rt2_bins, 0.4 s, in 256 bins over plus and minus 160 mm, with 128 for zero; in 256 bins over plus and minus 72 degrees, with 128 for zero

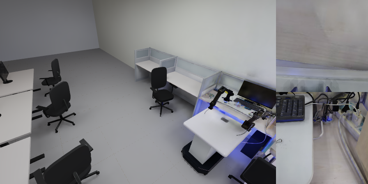R 239 -312 191, 94 -4 -34, -4 -100 0, 69. L 324 217 75, -2 0 -100, -22 97 1, 25. Camera -2172 -513 1573, 46 71 -54, 84 -55 0

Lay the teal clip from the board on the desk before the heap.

0 128 128 128 128 128 128 53 128 128 139 128 128 128 213
